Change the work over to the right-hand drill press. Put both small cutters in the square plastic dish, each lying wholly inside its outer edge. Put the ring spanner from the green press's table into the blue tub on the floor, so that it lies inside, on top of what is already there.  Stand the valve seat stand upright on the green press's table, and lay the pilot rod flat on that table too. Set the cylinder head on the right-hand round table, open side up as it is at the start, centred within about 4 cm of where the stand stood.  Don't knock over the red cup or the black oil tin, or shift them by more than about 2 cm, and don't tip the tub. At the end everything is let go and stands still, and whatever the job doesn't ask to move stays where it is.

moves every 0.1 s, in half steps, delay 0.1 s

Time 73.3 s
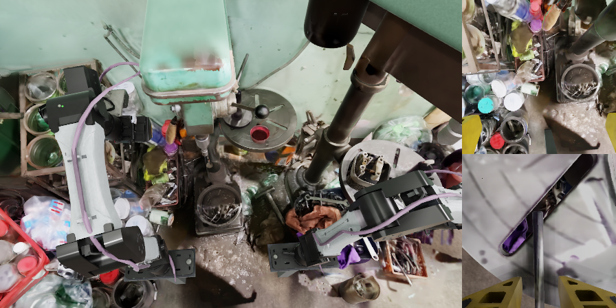C558 R628698310492596525597501526010 L431641349497588547600500507094

R500500500498498500490
R500500498498498500494
R500500498498498500494
R500500498498498500494
R500472498
R500446498
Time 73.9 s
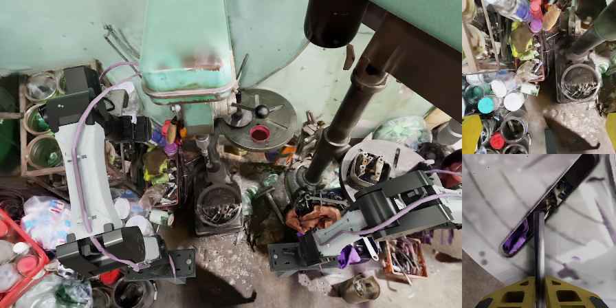C558 R627698310492596525597501526006 L431641349497588547600500507094

R488404501500502498494
R476372502500506498494
R445360516500508498494
R422360529500512500494
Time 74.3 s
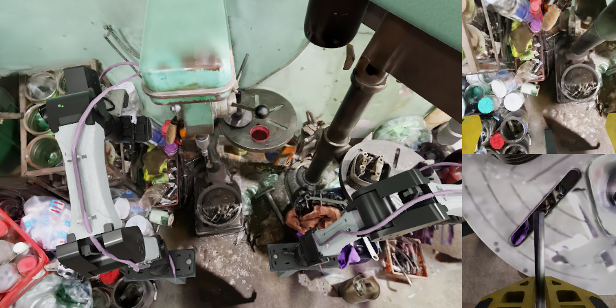C558 R627687311493597525597501526006 L431641349497588547600500507094

R398390555500514502494
R391416571500518506494
R394444587500522506494
R404460594500526504494
